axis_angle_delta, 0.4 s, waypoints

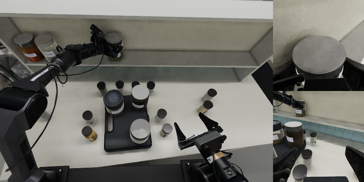R 174 -248 193, 94 28 -19, 31 -94 12, 100. L 566 47 230, 68 -65 -35, -70 -71 -4, 78. Camera 14 -21 694, 51 -5 -86, -5 -100 3

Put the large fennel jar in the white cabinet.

right position: 0.0 0.0 0.0
left position: -0.7 -0.8 -0.5; rotation: -0.49 0.44 -0.75 3.5; gripper: 3.7
